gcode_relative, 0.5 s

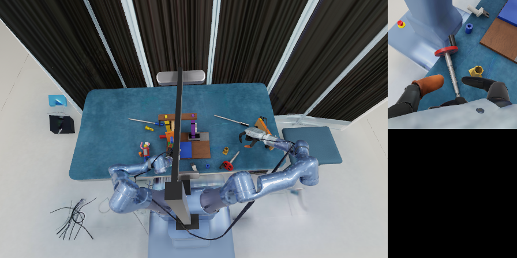R 314 -330 180, -38 55 -75, 84 55 -3, 24, tips 3 102 109, -8 124 134, -13 79 74, -29 85 66, -47 88 59. L 352 94 112, 100 1 2, 2 1 -100, 38, tips -1 99 117, 14 134 135, 23 76 91, 36 82 75, 55 87 71. Camera -157 -29 1265, 47 -2 -88, -5 -100 -1

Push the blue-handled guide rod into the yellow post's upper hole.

T1 G91 G1 X0.0 Y0.0 Z0.0 A0.0 B0.0 C0.0 S30.4
T2 G91 G1 X-21.2 Y23.6 Z8.2 A8.4 B3.6 C-4.6 S45.6
